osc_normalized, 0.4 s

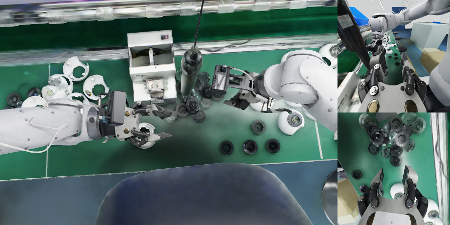R 412 -176 58, 13 47 -87, 96 -29 -1, 54. L 305 5 218, -10 -99 10, -99 10 0, 37. Camera 185 10 904, 21 -1 -98, -7 -100 0

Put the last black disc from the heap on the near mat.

[0.048, 0.037, -0.017, 0.017, -0.012, 0.119, 0.08, 0.000, 0.000, 0.000, 0.000, 0.000, 0.000, 0.39]
